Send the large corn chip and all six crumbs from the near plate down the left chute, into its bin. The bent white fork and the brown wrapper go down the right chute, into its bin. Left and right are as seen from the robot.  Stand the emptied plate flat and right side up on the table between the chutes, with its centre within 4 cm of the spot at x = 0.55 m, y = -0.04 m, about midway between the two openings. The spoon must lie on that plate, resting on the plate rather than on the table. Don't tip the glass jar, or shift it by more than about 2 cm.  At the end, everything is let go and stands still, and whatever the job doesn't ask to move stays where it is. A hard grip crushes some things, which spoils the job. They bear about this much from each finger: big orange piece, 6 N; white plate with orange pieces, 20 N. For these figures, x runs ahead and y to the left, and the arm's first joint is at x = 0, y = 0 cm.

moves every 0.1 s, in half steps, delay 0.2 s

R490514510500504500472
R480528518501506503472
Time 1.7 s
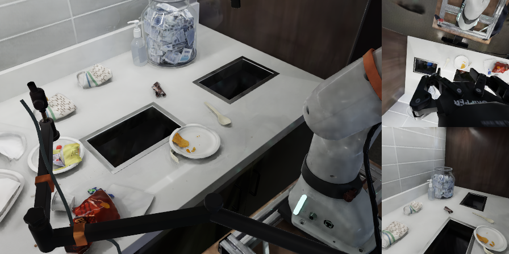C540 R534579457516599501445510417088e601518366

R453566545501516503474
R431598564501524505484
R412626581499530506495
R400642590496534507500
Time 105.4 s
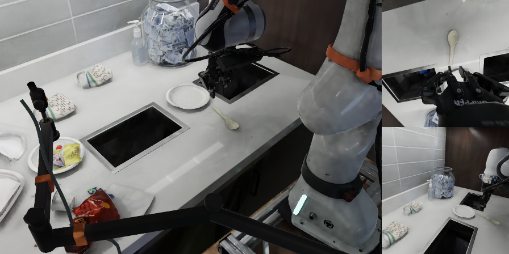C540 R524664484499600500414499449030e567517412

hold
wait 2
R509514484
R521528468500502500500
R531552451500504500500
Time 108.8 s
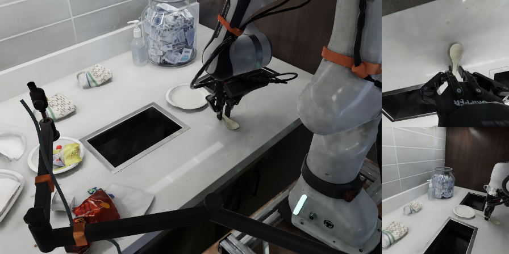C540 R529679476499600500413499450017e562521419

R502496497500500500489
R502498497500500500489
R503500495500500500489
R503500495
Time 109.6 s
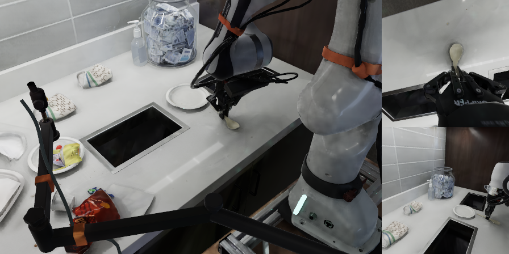C540 R530679475499600500413499451011e563520418

R496476502
R486448513
R476424521
R441432554503500499490
R409448586506502501490
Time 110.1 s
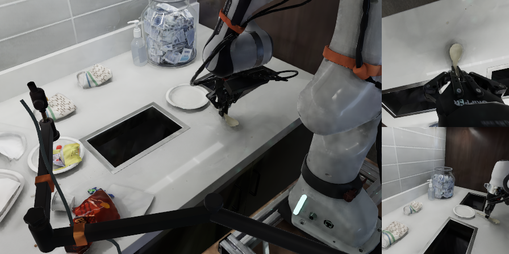C540 R528674477498600501413499450011e564519416

R386478610508502502490
R375504620508502502490
R374530626507502500490
R376548627505502499490
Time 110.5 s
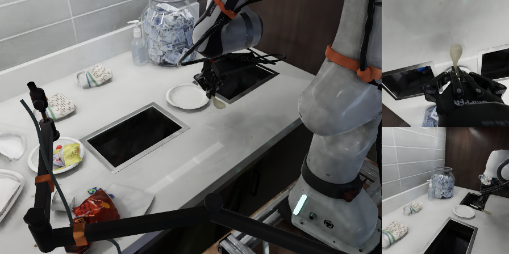C540 R514664489493600507413498450011e563520415

R406564603
R435572576
R466574550500502493490
R482568536500502493490
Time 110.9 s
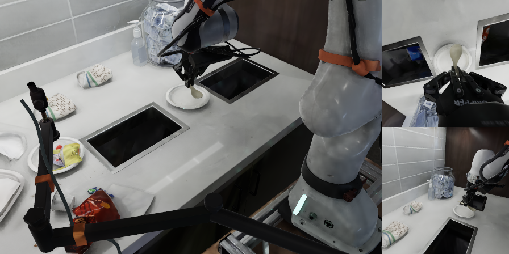C540 R499668502491599510413497450011e555526424

R488552528
R490540525
R491530523
R493524519
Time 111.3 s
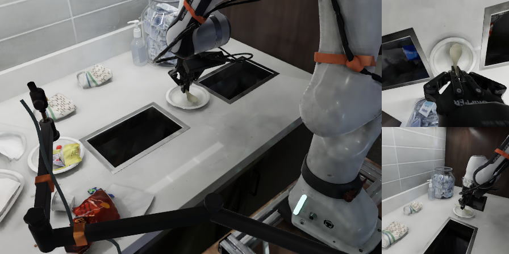C540 R497674504493599509413498450011e552530429

R495520520
R496518519
R496518519
R496520519
R497518517
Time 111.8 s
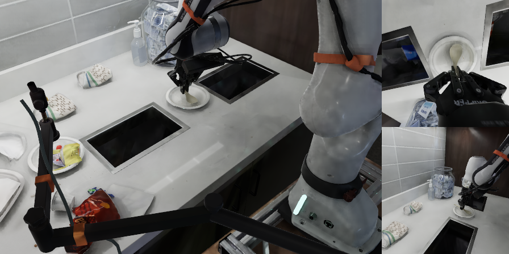C540 R497674504493599509413498450011e551531430

R497516512
R498510508
R498502503
hold
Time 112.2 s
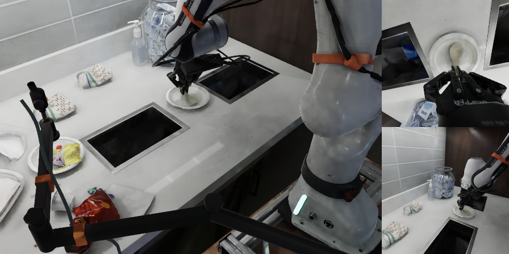C540 R497677506494599510413500451011e550533432

R501496498
R502498497
R502498497
R502498497
R502498497
R502498497
R502498497
R502498497
R502498497500500500517
R502498497500500500517
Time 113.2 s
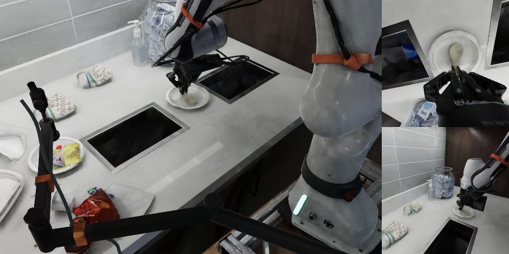C540 R496677507494599510413500451011e549533432

R502498497500500500517
R502498497500500500509
R502498497
R504498498
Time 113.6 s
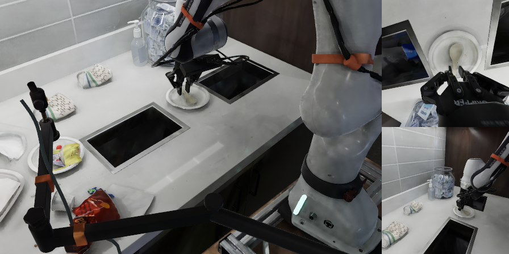C540 R496677507494599510413500451028e549533432

R504496498
R503496499
R501496498
R500496500
hold
R500488500
R500480500
R501448498500500500540
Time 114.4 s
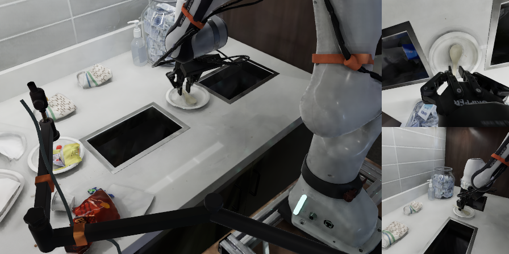C540 R497677507494599510413500451029e550532431

R501420498498500499540
R503396495497500498540
R507380492497500498540
R508398491497500498538
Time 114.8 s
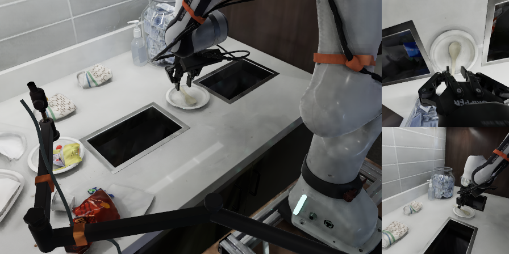C540 R496669508493599512413500451050e552529428

R509424489497500498529
R508460486495500497520
R507488488495500497510
R505502491495500497500
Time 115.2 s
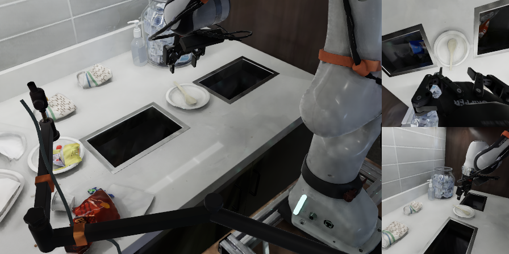C540 R496654508493599512413500451087e557524422

R504506493
R503506495
R502504497
hold
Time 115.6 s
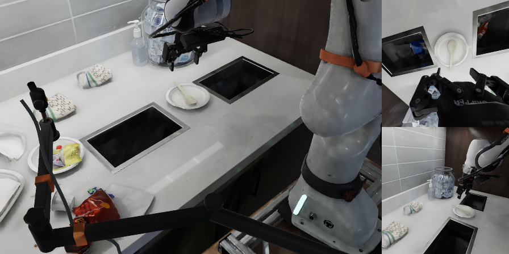C540 R497654507494599512413500451089e558523420

hold
R496500502
R495500504
R494500506
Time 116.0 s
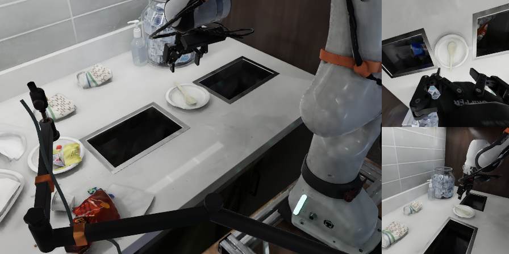C540 R497654506495599510413500451089e558523420

R495500504
R495502504
R496504502
R497504501
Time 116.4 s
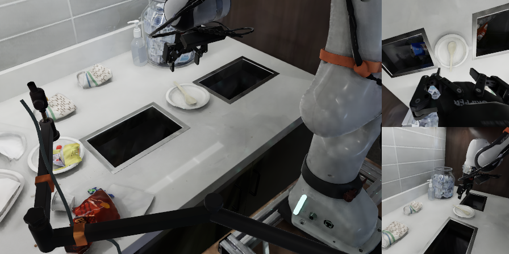C540 R497654506495599510413500451089e558523421

R497504501
R497504501
hold
hold
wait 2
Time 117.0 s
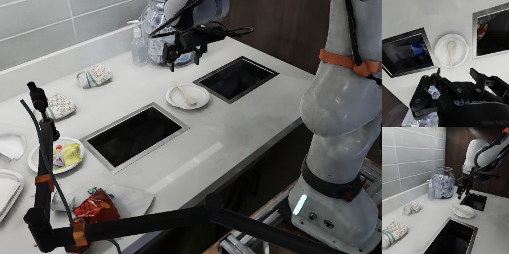C540 R497654506495599510413500451089e557523421

hold
hold
hold
hold
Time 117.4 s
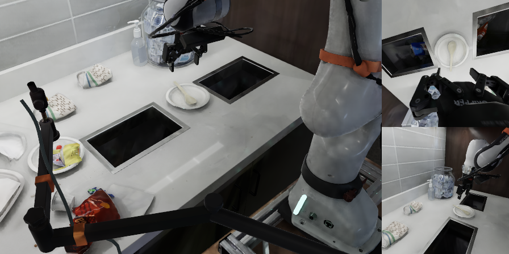C540 R497654507495599510413500451089e557523421

hold
hold
hold
hold
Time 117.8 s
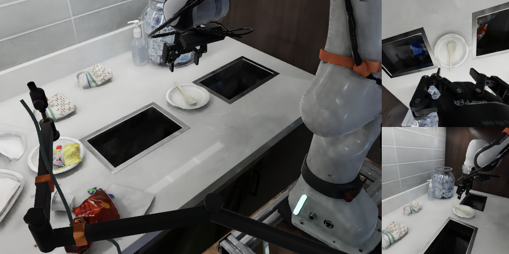C540 R496654506495599510413500451089e557523421

hold
hold
hold
hold
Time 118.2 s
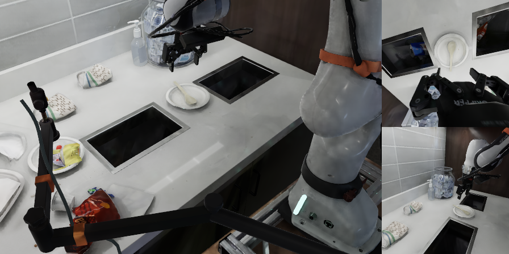C540 R496654506495599510413500451089e557523421

done
